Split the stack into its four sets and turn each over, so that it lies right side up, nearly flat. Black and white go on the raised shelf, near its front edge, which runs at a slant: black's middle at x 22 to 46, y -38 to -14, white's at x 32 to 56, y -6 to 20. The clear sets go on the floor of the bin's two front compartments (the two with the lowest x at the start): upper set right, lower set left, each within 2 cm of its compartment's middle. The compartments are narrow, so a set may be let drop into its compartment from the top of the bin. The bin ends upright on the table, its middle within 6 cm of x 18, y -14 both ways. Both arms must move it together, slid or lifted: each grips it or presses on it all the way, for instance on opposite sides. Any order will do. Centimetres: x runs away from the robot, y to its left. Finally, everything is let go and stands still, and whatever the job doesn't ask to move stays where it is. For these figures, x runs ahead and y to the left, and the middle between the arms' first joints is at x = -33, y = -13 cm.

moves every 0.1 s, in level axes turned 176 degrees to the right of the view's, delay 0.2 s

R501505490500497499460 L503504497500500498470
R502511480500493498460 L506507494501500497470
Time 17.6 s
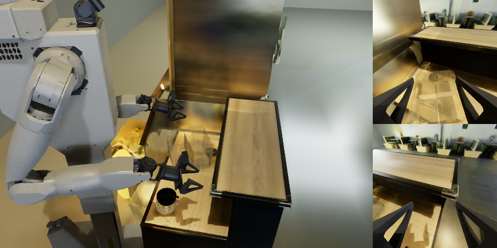C587 R470752320407536495494499600089e630743323 L478753194407535491492503600089e636743213

R503515469500490497460 L507509494501501496483
R503519469501489496460 L508509493501500496500
R503518469501489496467 L507508493500500496500
R502517468501489497482 L509510493501501495500e506497489
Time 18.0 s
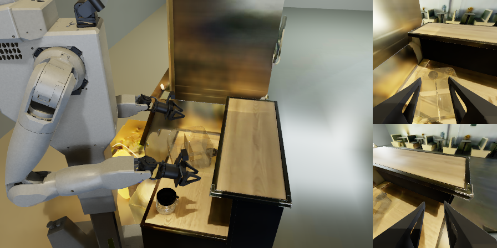C587 R471756310409538485484500599032e629743325 L480756193408539492493502600058e637743211

R502517469501489497500 L510512491501501495500e506497487
R502518468501489496505 L511514488500501494500
R502517469502489496505 L511515489500501494500
R501517469502489497500 L510514491501501494500
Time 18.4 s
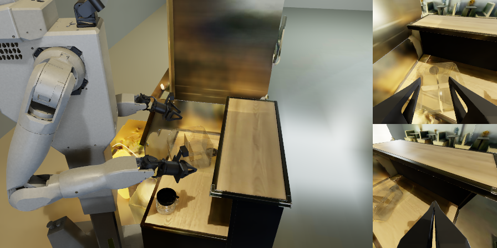C587 R472762297414542471468500595001e627743330 L483760190411545494494502600059e639742208

R501517469502489497500 L510513490501501494500
R502518469502489497500 L510514490501501494500
R502518468502489497500 L510514489500501494500
R501517469502490497500 L509514489500501494500
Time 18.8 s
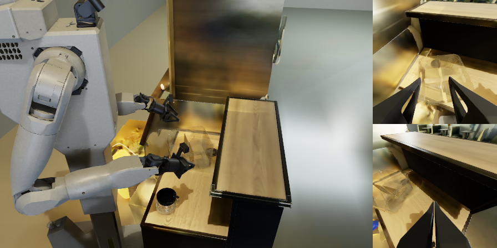C587 R473768283421546459454500589002e622745333 L487766186415553496496502600059e641741204

R500517470502490497500 L508514489501501494500
R500517469502489497500 L507515489501501494500
R500517469502489497500 L506515489500501494500
R499517470502490498500 L505514489500502494500
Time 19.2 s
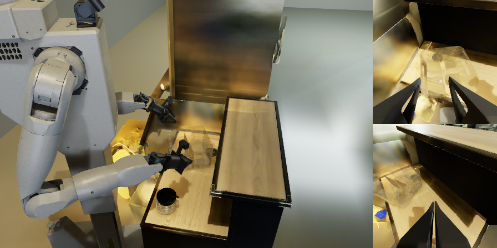C587 R474774269430549448440500580002e615747335 L491772182420560497498501600059e642740200

R498517469502491498500 L504514489501502494500
R498517469502491498500 L503513487500501494500
R496516468502491499500 L501514488500501494500
R495515469501492499500 L498512489500502495500e493499477
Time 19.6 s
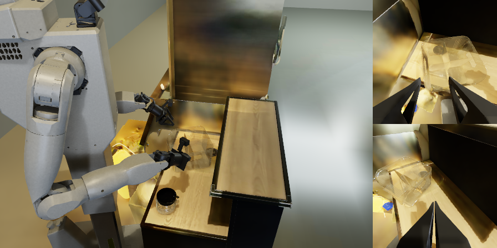C587 R475780256440553440429501571002e607749336 L494780178426568500500501600059e641740195

R494514471501493499500 L497511488500502496500e492498476
R495509481501496500500 L498506490499502497500
R495506483500497500500 L497505493499501498500
R497507484500497500500 L497505495500501498500
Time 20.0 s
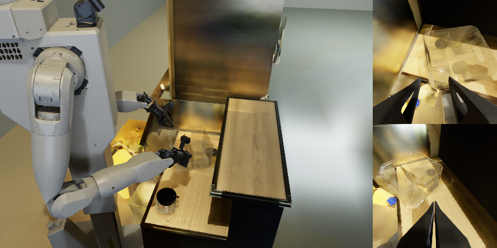C587 R474787244448555435422500563002e598751333 L495785173432573501502501600059e639739188

R498509485500497499500 L497505496501501498500
R497506486500497500500 L497503496500501498500
R497504489 L497502497e496498487
R498504491500499500500 L497501497500500499500e497497487
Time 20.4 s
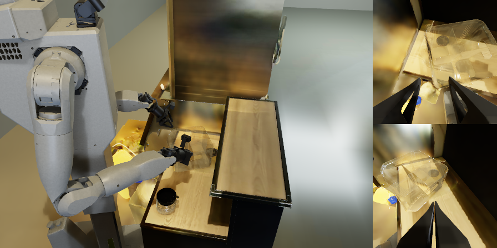C587 R473789239451556433419500559002e594751331 L495788170434575502504501600059e638739184

R499504492500499499500 L498501497
R499504492500498500500 L498500497500501499500
R498504492 L497501498
R498504493500499500500 L497500497
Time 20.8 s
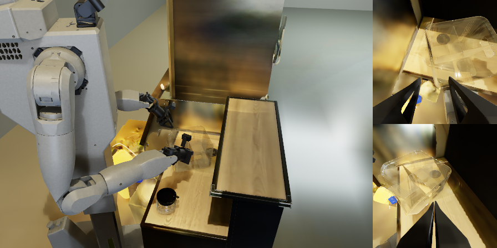C587 R473790235452556432418500558002e592752330 L495790170436577502505501600059e637738181

R499503495 L497499498
R500501497 L498498500e499499495
L497497501e499499495
L498497500
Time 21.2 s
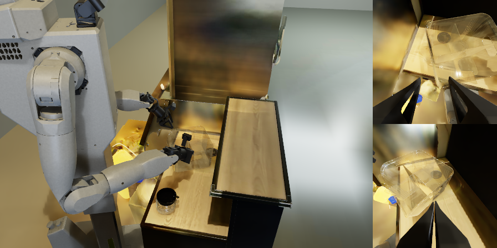C587 R472791233453556431417500556002e591752329 L495791169437578503505501600059e636738179

L498497500
L498498501
L499498501
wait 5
R500515498 L491512503
R501530496 L483524506
R502531497500499499500 L483524506
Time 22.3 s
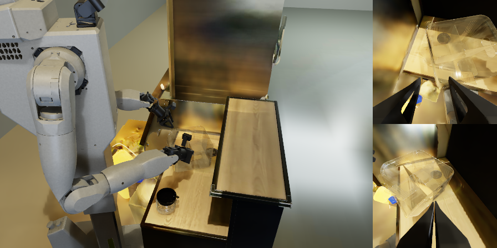C587 R472792233453555431417500556002e591752328 L494790169436577503505501600059e636738178

R502516493 L481519506
R500502490 L479519509
R499496484 L483513511
R501497480 L490504517e491504504
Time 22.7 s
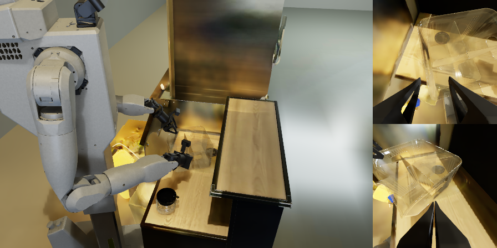C587 R474802231455556431417501556002e590752326 L488799172437577503506500600059e630741180

R502499484 L496498515e497501501
R502500490 L499500512
R503499496 L498500515
R503499501499500499500 L497500518502502499500
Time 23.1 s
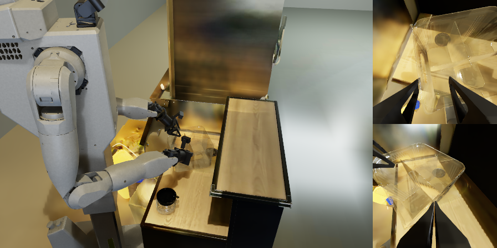C587 R473801227453556432417499556002e589752323 L484802174436577500503503600060e626743182

R503499510499502499500 L494500528502504499500
R502500520499503499500 L490500536503506500500e491502498
R502499528499504500500 L487499544504507501500e488503498
R504499530499504500500 L486499547504508500500
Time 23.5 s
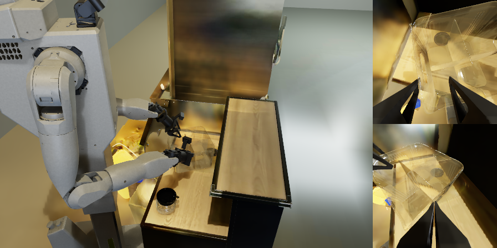C587 R471801230451556433419499559002e590752323 L483802177437578498504505600060e624743182

R504500531499504499500 L485499547504508500500
R504499531498504499500 L485498546503508500500
R504498522499503499500 L489499538503506500500
R504499522499503500500 L489499539503506500500
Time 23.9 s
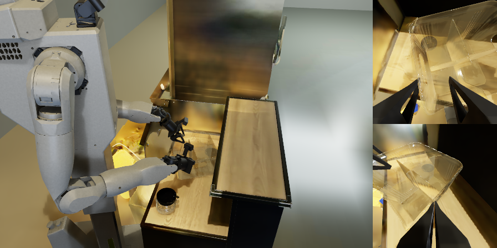C587 R470801244446556438424498565002e594751329 L478802191437578504512505599061e620745182

R503498524498503500500 L488499541503507500500e484504502
R503498523498503500500 L488499541504507500500e484503500
R502498524499503500500 L488499543504507500500
R502498525499504499500 L488500543503507500500
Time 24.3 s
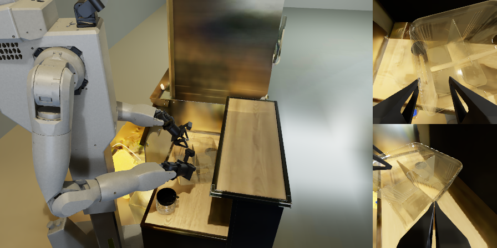C587 R469801256442556441428498570002e598751333 L474802202438578508519505598061e614746183

R503497519498503499500 L490499538503506500500
R502498522498503500500 L490499541504507499500
R502498524498503500500 L489499543503507499500
R503498516 L492499535503506499500
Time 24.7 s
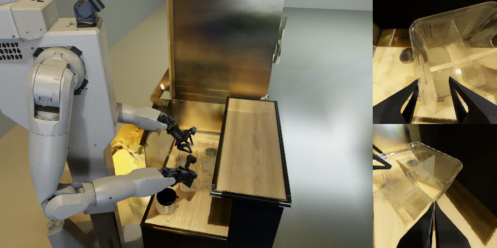C587 R468801267438556445433498574002e602750336 L469802214438577512525505597061e608748185

R503498513499502500500 L494499533504505499500e486502501
R503498512499502500500 L494499531503505500500e487501500
R503497507 L497500526503505499500
R503498503 L498499523504504499500
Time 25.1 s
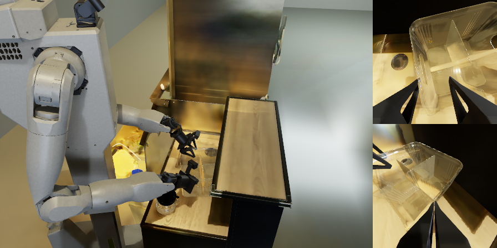C587 R467801276435556449437498578002e604749339 L465802223439578515530505595061e603749186

R503498501498500500500 L499500520503503499500
R503497505 L500500513503503499500
R504497508 L500500507503503499500
R504497505 L502500502503502499500e497497489
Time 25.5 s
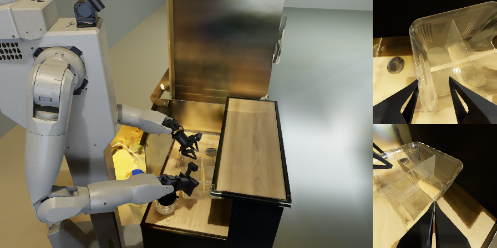C587 R467801280434556450439498579002e605748340 L464802226439578517532504595061e600749186

R503497505 L501501498e498497487
R503498507 L500501495
R503499508 L499500492
R503500509 L498500492
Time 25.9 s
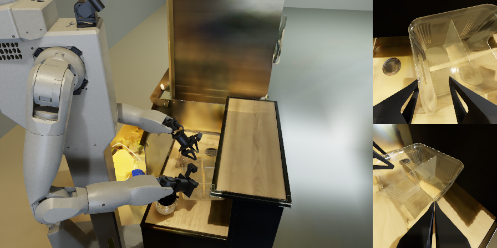C587 R468800281435555448438500578002e606748341 L464802227441578521534501594060e599748183

R502500510 L498500491
R502500508 L498500492
R501499504 L498500495e497497491
R502499502 L499500498e497498492
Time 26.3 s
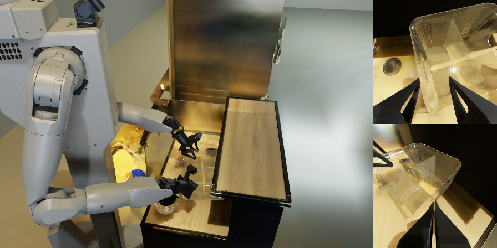C587 R469801284435555448438500578002e607747343 L464802226441578522535500594060e599748181

L498499496
L499500497
hold
hold
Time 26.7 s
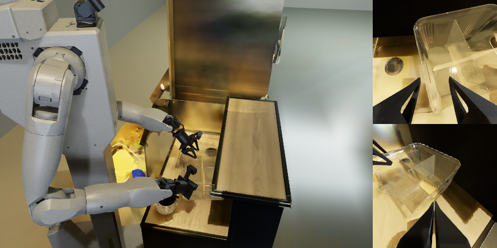C587 R469800284435555448438500578002e607747343 L464802225441578522534500594060e598747179

hold
hold
hold
hold
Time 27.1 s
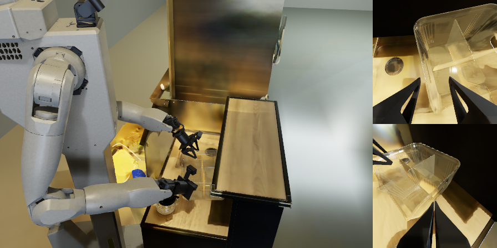C587 R469800284435555448438500578002e608747344 L463802224441578522534500594060e598747179

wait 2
R512493504498501502540 L505494499500500501500
R524485508496503505540 L510488496500500502500
R528486509496504505540 L512487497
R534495507496504504540 L520487490501501503500
R534496506496504505540 L525483486502502504500e527486471
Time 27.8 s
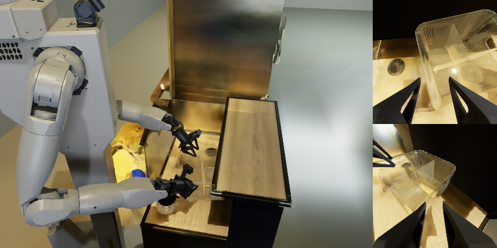C587 R473795287431550448440500580041e614745344 L464798224439576522535501594060e600746177

R533495505496504506527 L527482484502503504500e528484467
R534500505496504505512 L527490477501505505500
R535502504496505505500 L526493472502506507500
R534503504496505505500 L529498473502506506500
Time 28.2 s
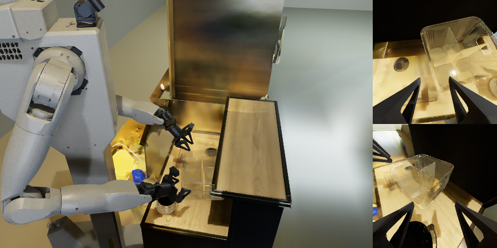C587 R485793290425541449443499582088e628740345 L472791220435571527538500593060e609742168

R535505504496505505500 L529501471502506506500
R535506504496505506500 L528501472504507506500
R533507505496504505500 L527501474504507506500
R534513504496504505500 L527503471503507506500
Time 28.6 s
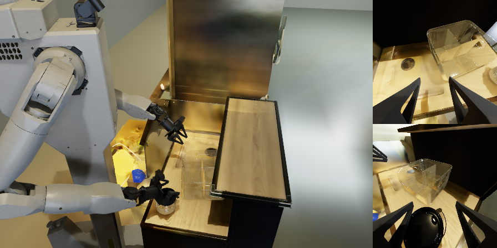C587 R498793291418531451449500586089e640734343 L480788209430562535546501589060e619733156

R531514505496505507500 L526503473503507505500
R528515504497504506500 L525505475503506504500
R520512501498502503500e507495499 L518504482502504503500
R512512501498502503500 L510504493
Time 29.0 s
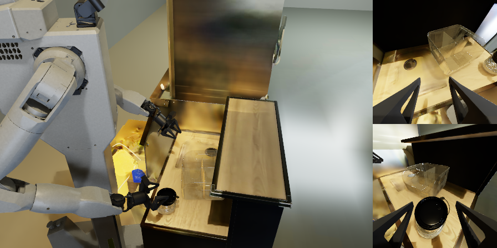C587 R510796293413519455454500589089e648730341 L489787199428552546554501584060e626724146

R509513502498502505500 L505503499
R507514502498502504500 L502500502
R505512500498501503500 L502500502
R503508499499501503500 L501500502
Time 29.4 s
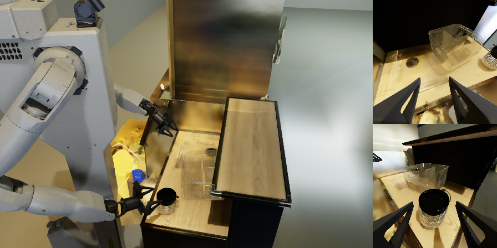C587 R516801295411514456456500590089e649729340 L491788194428551547556501583060e629720144

R502507499499501503500 L501500502
R503507499e495503503
R503507499499501502500e494503504
R503506499499500503500
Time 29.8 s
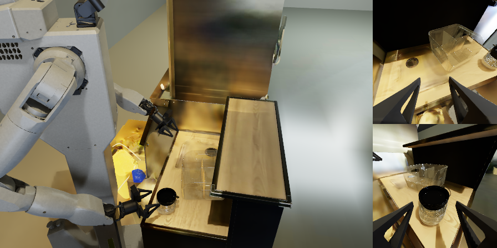C587 R518804295410509458457500590089e649730339 L491788194428551548556501583060e629720144

R501506502
R499503502
R498500500
R498500499
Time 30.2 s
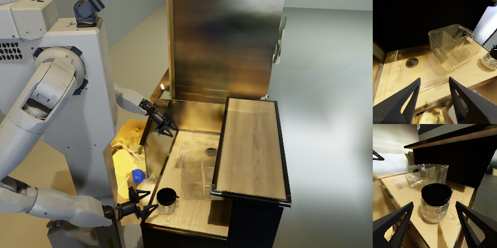C587 R520806294410507457457500590089e647730339 L491788194428551548556501583060e629720144

R498500500
R498500500
hold
hold
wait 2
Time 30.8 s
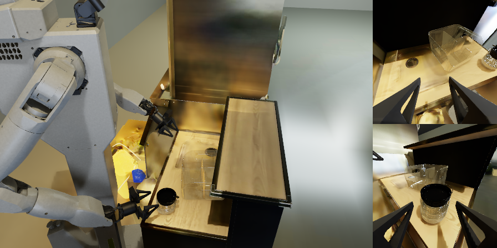C587 R519806295410506457457500590089e647731339 L491788194428551548556501583060e629720144

hold
R492502498
R486504496
R483505495
R488502496
R492502496
R494502495
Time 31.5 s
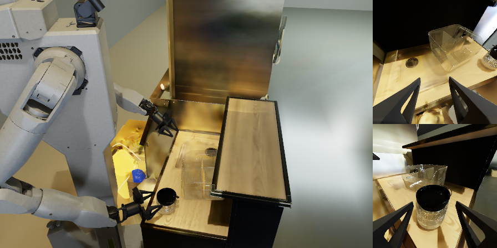C587 R514806295409505458458499591089e644733338 L491788194428551548556501583060e629720144

R493502495
R494502495
R492500496
R492501496
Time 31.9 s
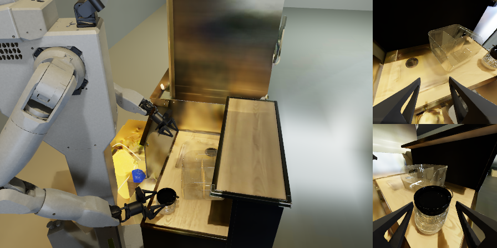C587 R512807293409505458458499591089e642734337 L491788194428551548556501583060e629720144

R494502496
R497501497
R500501498
R501501498
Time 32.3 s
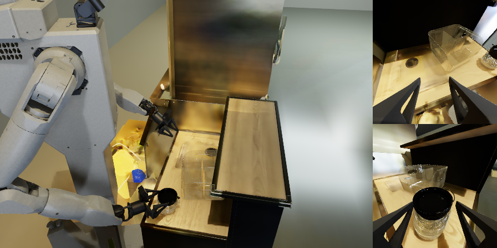C587 R509807293409505458458499591089e640736337 L491788194428551548556501583060e629720144

R501501499
R501501499
hold
hold
R500500499500500500495
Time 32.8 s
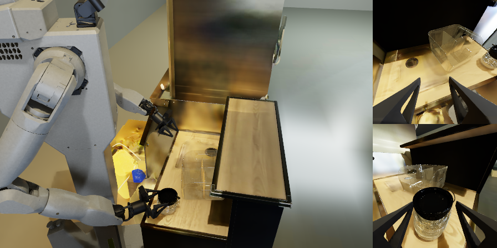C587 R509807292409505458458499591089e640736337 L491788194428551548556501583060e629720144

R500500499500500500495
R500500500500500500494
R500500500500500500494
R500500500500500500494
R500500500500500500494
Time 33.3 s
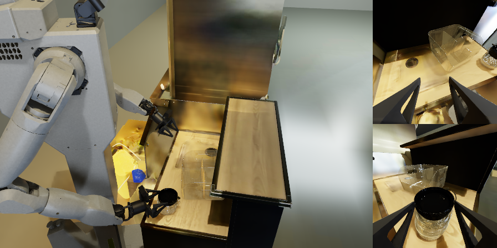C587 R509807292409505458458499591082e640736336 L491788194428551548556501583060e629720144

R500500500500500500495
R500500501500500500495
R500500500500500500507
hold
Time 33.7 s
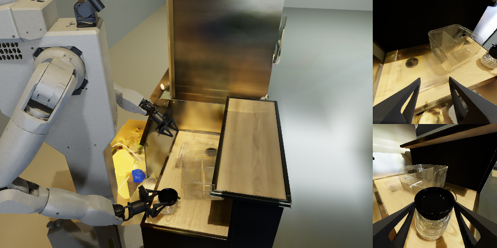C587 R509807292409505458458499591081e640736336 L491788194428551548556501583060e629720144

R500497500
R500494500
R500486501
R500479501
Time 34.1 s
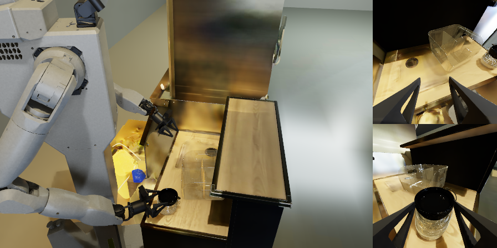C587 R508807292409506458458499591081e640736336 L491788194428551548556501583060e629720144

R502485500
R502495501
hold
R501501502
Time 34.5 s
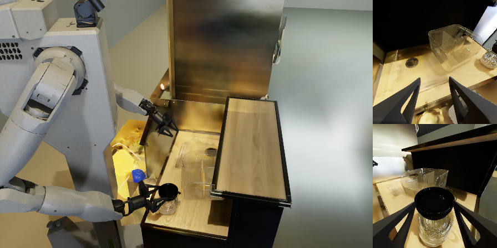C587 R508801291409505458458500591080e642734337 L491788194428551548556501583060e629720144

R501501502
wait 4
R499496500503500502500
R498493500507500503500
R497486501513501505500
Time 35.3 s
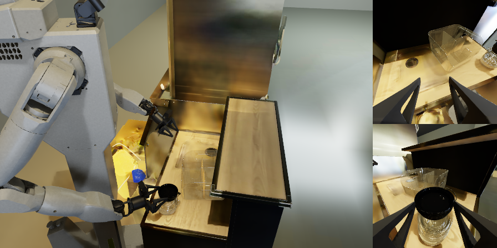C587 R508801291410505458458499591080e643734337 L491788194428551548556501583060e629720144

R496481500517501507500
R497479499518501508500
R497480498517501507500
R496479499517501507500
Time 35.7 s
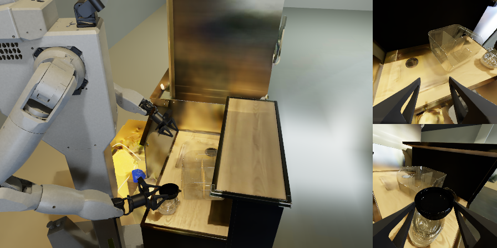C587 R507796292409506459459477588080e645733337 L491788195428551548556501583060e629720144

R496479500518501507500
R495479500518502507500
R495479500518502507500e504496506
R493478499518501507500e501497509
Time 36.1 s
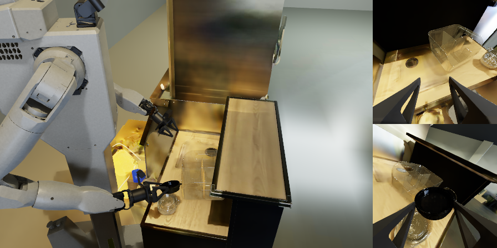C587 R506788292408508462463451579080e648731336 L491788195428551548556501583060e629720144

R491477499519500507500
R489477499519501507500
R488477498518501506500
R486477498518501506500
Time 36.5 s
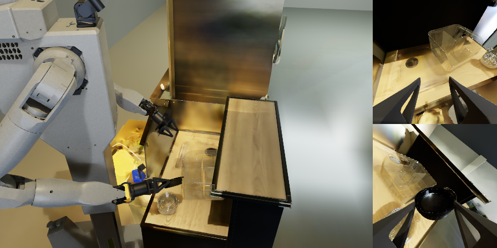C587 R503780292406509466471428563080e649730337 L491788195428551548556501583060e629720144

R485476497519501506500e492503512
R485476497519501506500e490504514
R483474497519500507500
R482474498519500506500
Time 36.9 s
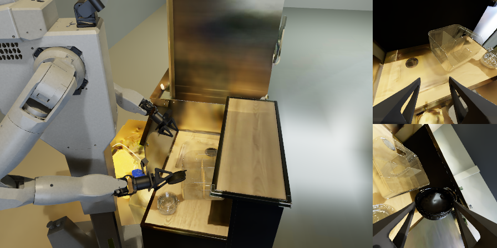C587 R499772291405511471477412541080e648730339 L491788195428551548556501583060e629720144

R483474498519501506500
R483473497519500506500
R484475496519500506500e483507514
R483474498519501506500
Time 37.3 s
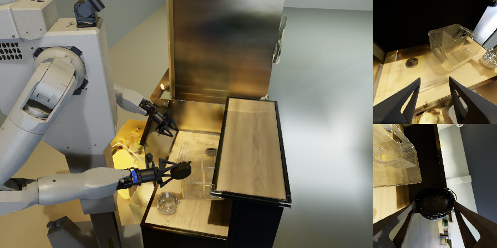C587 R493764291404511474485402515080e644732343 L491788195428551548556501583060e629720144

R483474498519500505500
R483474497519501505500
R483475497520501505500
R484478496519501505500
